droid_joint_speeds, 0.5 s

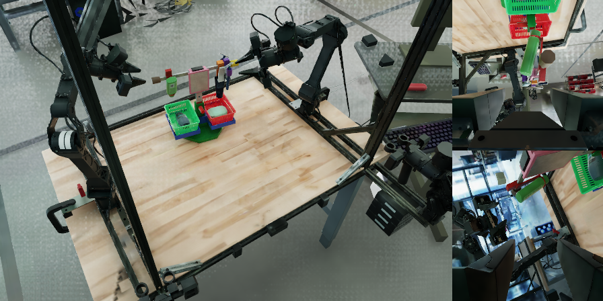R joints 15 67 71 -29 42 120, 30 -106 361, 49 81 -32, -35 -16 -92, 35. L joints 59 77 88 -65 50 52, 180 200 350, -8 -87 -50, 99 -14 9, 57. Camera -791 462 1036, 57 -36 -74, -53 -85 0

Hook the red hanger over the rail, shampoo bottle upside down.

done
